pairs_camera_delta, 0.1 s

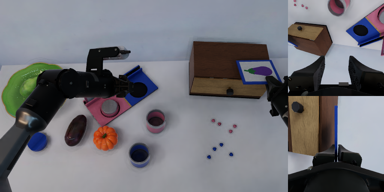R 379 -45 787, -12 -70 71, -6 -71 -70, 5. L -56 -25 703, 51 0 86, -86 -3 51, 42. Camera 855, -2 -49 -87

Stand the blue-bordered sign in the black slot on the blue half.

R: position x=-27 y=-15 z=-13 rotation rx=+5.2 ry=-4.6 rz=+3.0 grip=-5 | L: position x=+66 y=-37 z=+4 rotation rx=-7.7 ry=+7.9 rz=-11.9 grip=+1
